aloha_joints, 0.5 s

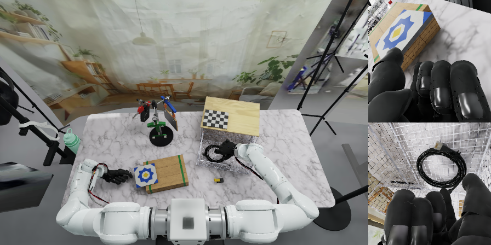R joints -76 -35 57 -96 -64 -34 9, 428 -211 114, -20 28 -94, -82 -57 1, 33, tips -2 -122 194, 16 -155 192, 11 -119 114, 15 -111 103, 21 -115 96. L joints 79 -32 -61 -60 -26 20 -65, 324 341 71, -7 -100 0, 0 0 -100, 31, tips -31 135 202, -22 165 201, -11 118 119, -7 115 105, 2 117 92. Camera -119 -7 1290, 56 2 -83, -1 -100 -3
[1.378, -0.558, -1.061, -1.052, -0.462, 0.355, -1.130, 0.34, -0.031, 0.135, 0.202, -0.022, 0.165, 0.201, -0.011, 0.118, 0.119, -0.007, 0.115, 0.105, 0.002, 0.117, 0.092, -1.324, -0.618, 0.998, -1.670, -1.122, -0.592, 0.159, 0.36, -0.002, -0.122, 0.194, 0.016, -0.155, 0.192, 0.011, -0.119, 0.114, 0.015, -0.111, 0.103, 0.021, -0.115, 0.096]

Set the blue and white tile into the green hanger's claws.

[1.567, -0.490, -1.147, -1.243, -0.582, 0.414, -0.998, 0.33, -0.031, 0.135, 0.202, -0.022, 0.165, 0.201, -0.011, 0.118, 0.119, -0.007, 0.115, 0.105, 0.002, 0.117, 0.092, -1.324, -0.618, 0.998, -1.670, -1.122, -0.592, 0.159, 0.40, -0.001, -0.123, 0.193, 0.017, -0.154, 0.192, 0.011, -0.119, 0.114, 0.015, -0.111, 0.103, 0.021, -0.115, 0.096]
